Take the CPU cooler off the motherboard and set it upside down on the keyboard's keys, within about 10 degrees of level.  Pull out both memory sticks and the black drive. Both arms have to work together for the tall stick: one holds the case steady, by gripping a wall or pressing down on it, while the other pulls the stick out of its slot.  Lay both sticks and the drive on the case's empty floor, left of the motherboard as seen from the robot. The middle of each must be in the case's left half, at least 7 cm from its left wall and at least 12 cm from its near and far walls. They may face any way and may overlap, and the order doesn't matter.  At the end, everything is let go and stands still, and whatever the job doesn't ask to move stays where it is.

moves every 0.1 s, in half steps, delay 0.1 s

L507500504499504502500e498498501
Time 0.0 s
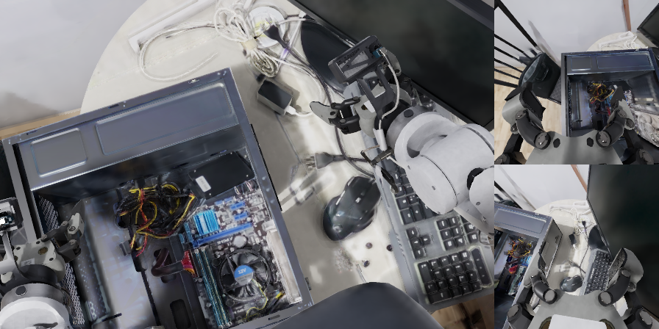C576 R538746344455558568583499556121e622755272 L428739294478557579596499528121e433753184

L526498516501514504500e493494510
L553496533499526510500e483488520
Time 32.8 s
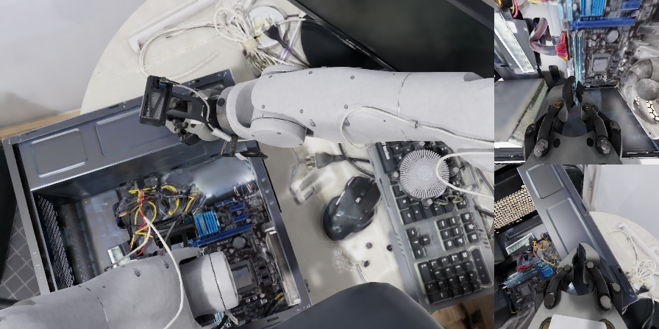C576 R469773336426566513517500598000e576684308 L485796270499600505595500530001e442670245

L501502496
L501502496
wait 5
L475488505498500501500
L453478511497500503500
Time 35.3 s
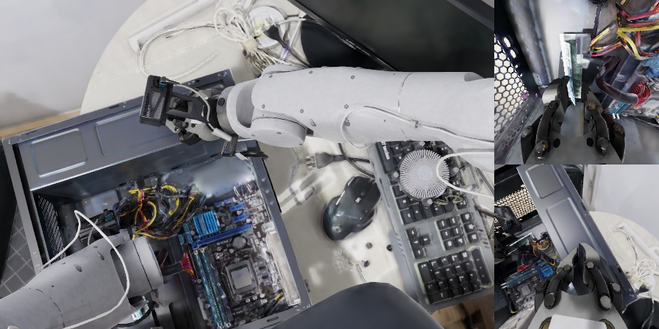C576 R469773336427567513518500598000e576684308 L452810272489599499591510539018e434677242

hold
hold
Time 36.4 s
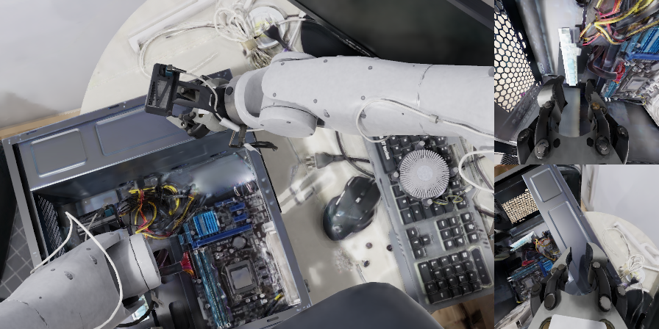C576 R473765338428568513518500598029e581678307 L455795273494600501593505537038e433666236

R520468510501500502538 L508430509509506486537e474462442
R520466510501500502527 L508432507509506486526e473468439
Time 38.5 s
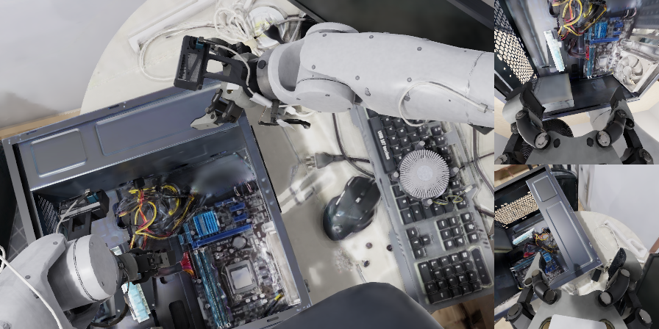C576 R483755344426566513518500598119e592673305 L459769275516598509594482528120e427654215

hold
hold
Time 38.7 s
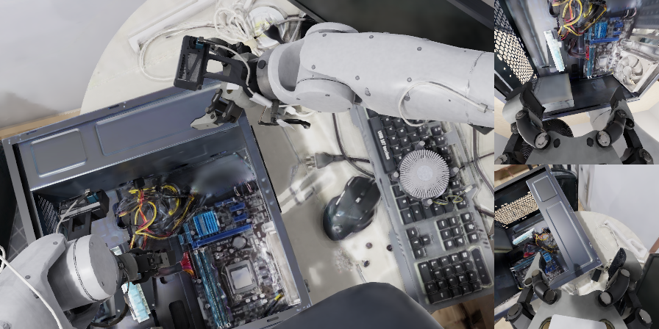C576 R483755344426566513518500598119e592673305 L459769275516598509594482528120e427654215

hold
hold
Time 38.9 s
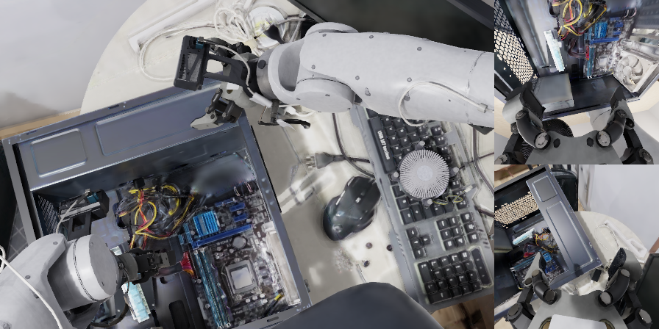C576 R483755344426566513518500598119e592673305 L459769275516598509594482528120e427654215

hold
hold
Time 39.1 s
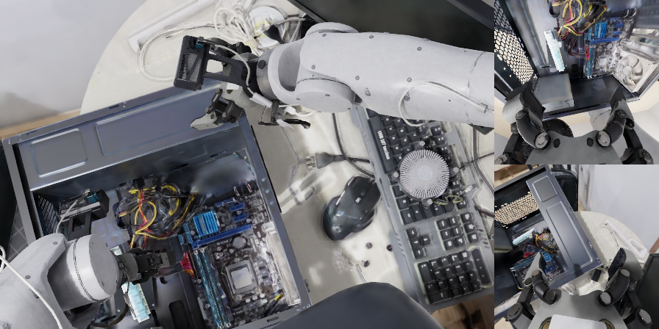C576 R483755344426566513518500598119e592673305 L459769275516598509594482528120e427654215

done
